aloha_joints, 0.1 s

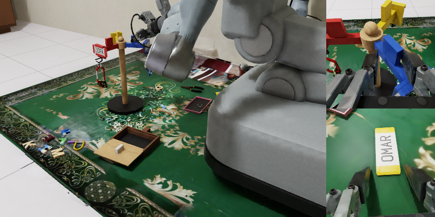R joints -75 28 -36 67 44 36 -4, 184 -375 12, 56 43 -71, 61 -79 0, 52. L joints 53 -62 26 -115 -47 22 -58, 481 17 326, 87 -13 -47, -15 -99 0, 32. Camera -365 993 696, 51 -71 -48, -81 -58 -1
[0.918, -1.088, 0.461, -2.000, -0.813, 0.390, -1.016, 0.32, -1.301, 0.481, -0.628, 1.170, 0.766, 0.635, -0.077, 0.51]

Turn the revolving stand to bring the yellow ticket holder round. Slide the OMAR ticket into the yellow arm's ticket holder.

[0.905, -0.893, 0.437, -2.061, -0.854, 0.367, -0.800, 0.32, -1.302, 0.493, -0.615, 1.153, 0.764, 0.634, -0.090, 0.11]
